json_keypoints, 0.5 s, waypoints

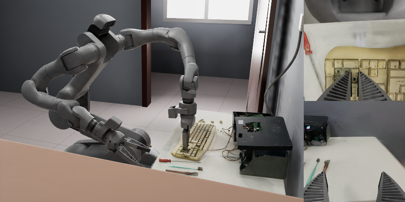R 345 -358 132, 90 0 -43, 0 -100 0, 119. L 452 -31 43, 0 0 -100, 1 100 0, 13. Base. Camera 791 -1495 831, -32 88 -34, 94 34 0
{"right": {"points": [236.1, -358.2, 183.7, 344.5, -288.6, 132.3, 344.6, -427.8, 132.4]}, "left": {"points": [452.7, -31.0, 163.4, 452.3, -14.4, 43.4, 452.1, -47.5, 43.4]}, "base": [0.0, 0.0, 0.000]}

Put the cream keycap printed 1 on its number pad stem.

{"right": {"points": [236.2, -358.3, 183.5, 344.4, -288.7, 131.4, 344.4, -427.9, 131.7]}, "left": {"points": [453.1, -30.9, 159.1, 452.2, -17.8, 39.0, 452.0, -44.4, 39.1]}, "base": [-0.3, 0.1, 0.000]}
